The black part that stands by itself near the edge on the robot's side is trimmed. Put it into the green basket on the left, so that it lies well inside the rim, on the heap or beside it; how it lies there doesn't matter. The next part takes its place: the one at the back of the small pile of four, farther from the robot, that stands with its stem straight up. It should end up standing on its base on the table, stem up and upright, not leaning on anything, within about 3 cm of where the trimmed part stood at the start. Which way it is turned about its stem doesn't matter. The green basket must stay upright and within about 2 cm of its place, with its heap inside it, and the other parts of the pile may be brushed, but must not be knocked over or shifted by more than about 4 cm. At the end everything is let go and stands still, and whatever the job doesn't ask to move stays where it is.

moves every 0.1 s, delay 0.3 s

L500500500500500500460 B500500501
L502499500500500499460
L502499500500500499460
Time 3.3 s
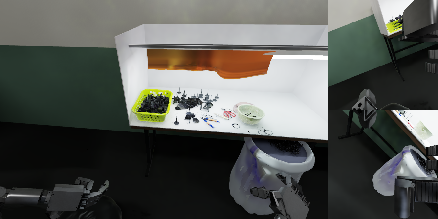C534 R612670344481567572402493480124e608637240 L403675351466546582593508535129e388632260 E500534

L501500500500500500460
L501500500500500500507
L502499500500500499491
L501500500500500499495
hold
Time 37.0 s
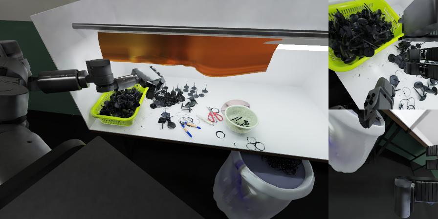C543 R651663252529567568410493544124e584630172 L481620414487599495527509596046e383562358 E537543

L516516509499508500500e511505505
L519519508498509499500e513506506
L520522508498510499500e516507506
L519523507499512499500e517507506
L517523506499513499500e518506506
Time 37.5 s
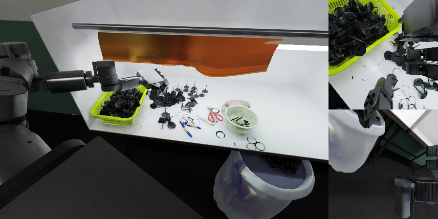C543 R651663252529567568410493544124e584630172 L487627418487599494536510593046e387564360 E537543

L515523504500513500500e519506506
L514521502500512499500e519507505
L511521501501513500500e519507505
L508519500501513500500e519505504
L505517498501512500500e518504504
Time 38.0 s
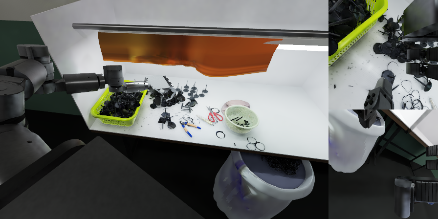C543 R651663252529567568410493544124e584630172 L496639421487599495556511582046e396567363 E537543

L504512497501511500500e517503503
L503510497501509500500e515502502
L502507497502508500500e512502502
L501504497501506500500e508501501
L500503498500503501500e505501501
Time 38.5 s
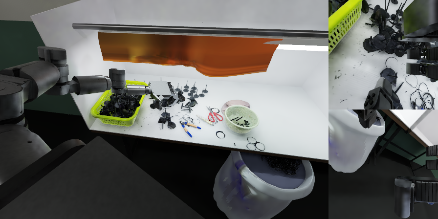C543 R651663252529567568410493544124e584630172 L499648421487599500572510569046e406570365 E537543

Le502500500
hold
hold
hold
hold
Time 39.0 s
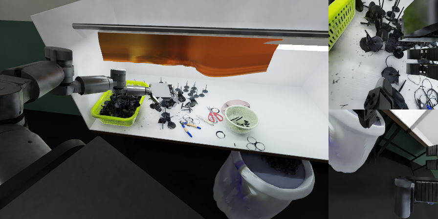C543 R651663252529567568410493544124e584630172 L499650420486599502577510564046e409570365 E537543

L503503498500500500488
L505506497500500499488
L506507496
L503505497
L502505499500500500496
L501507501
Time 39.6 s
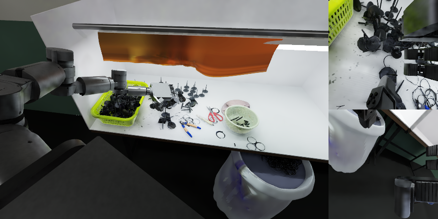C543 R651663252529567568410493544124e584630172 L500650420487599503577509564033e410571365 E537543

L501507500
L501506499
L501506499
L501505500e500509498
L501505500e499509497
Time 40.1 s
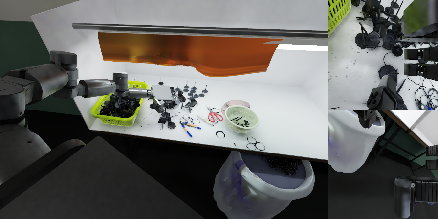C543 R651663252529567568410493544124e584630172 L501654420487599503577509564031e412573365 E537543

L500505500
L499505500
L500504500
L501503500
L500502501
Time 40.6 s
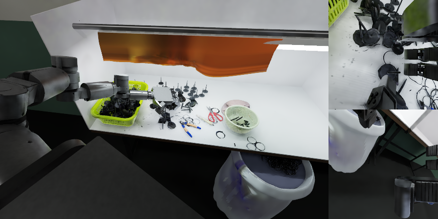C543 R651663252529567568410493544124e584630172 L502656420487599503577509564031e413577364 E537543

hold
L500502501
L500502502
L499502502
hold
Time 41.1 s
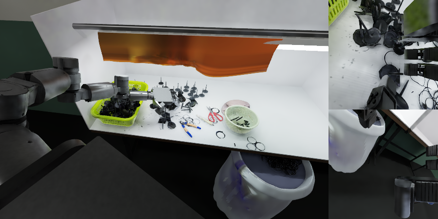C543 R651663252529567568410493544124e584630172 L501657420487599503577509564031e414577364 E537543

L500501501
L500502502
L500502502
L500502501
L500501501
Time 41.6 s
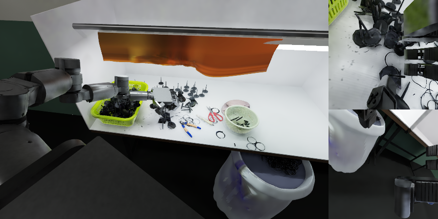C543 R651663252529567568410493544124e584630172 L501658421487599503577508564031e415578364 E537543

hold
hold
hold
hold
L499500501
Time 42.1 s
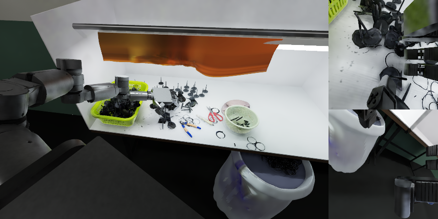C543 R651663252529567568410493544124e584630172 L501659422487599503577508564031e416579364 E537543

L498500500
L497500500
L497500500
L498501500
hold
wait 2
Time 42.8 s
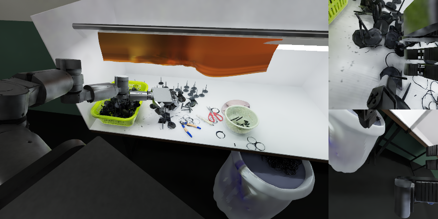C543 R651663252529567568410493544124e584630172 L501659422487599503577508563031e416579364 E537543

hold
L499500501500500501478
L499500500500500501477
L500500500500500500507
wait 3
L500500500500500500493
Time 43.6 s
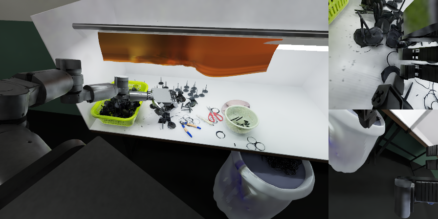C543 R651663252529567568410493544124e584630172 L500659421486599502577509563005e416579364 E537543

L500500500500500500493
hold
hold
hold
L500495500
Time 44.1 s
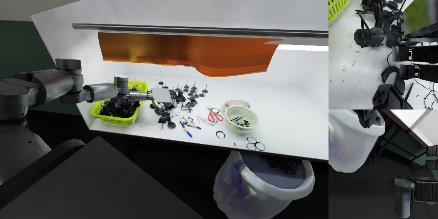C543 R651663252529567568410493544124e584630172 L500659421486599502577509563000e415579364 E537543

L500491500
L500488500
L500486501
L499488501
L500488501
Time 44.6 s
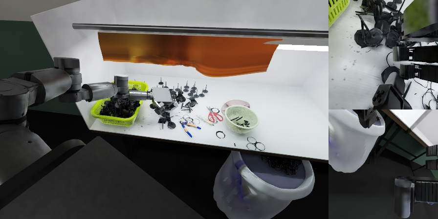C543 R651663252529567568410493544124e584630172 L500657421486599502577510563000e414577364 E537543

L500487501
L500485500
L499486501
L499486501e491496499
L500488500e491499499
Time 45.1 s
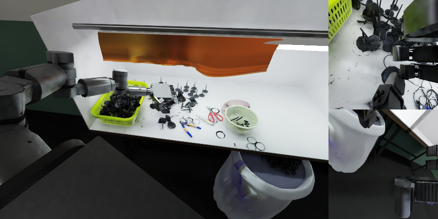C543 R651663252529567568410493544124e584630172 L500651421486599502577510563000e410573365 E537543

L499488502
L500487501
L500487500
L500485501
L499486501
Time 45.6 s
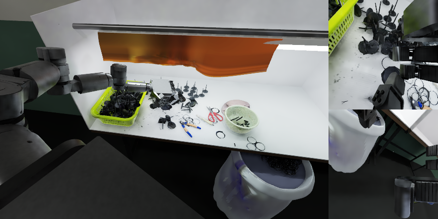C543 R651663252529567568410493544124e584630172 L500644421486599502577510563000e406569365 E537543

L499487500e493498499
L500500500500500500500 B500500500
L500500500500500500500
L500496496
L503491501
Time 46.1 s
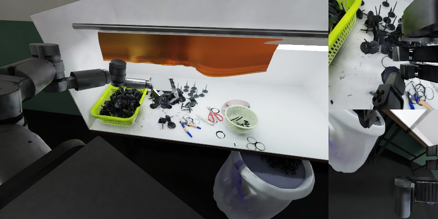C543 R651663252529567568410493544124e584630172 L500639421486599502577510563000e404567365 E537543

hold
hold
hold
hold
L497503497e496501499
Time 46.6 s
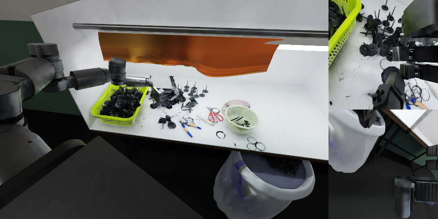C543 R651663252529567568410493544124e584630172 L501637421487599501577510563000e402567365 E537543

L488508488500501499500e485504496
L476513477500502499500e472505491
L465516468499502499500e462503486
L461514463499502500500e459500483
L461510461500502500500e460495481
L465506464501503501500e465491482
L473502470e475490486
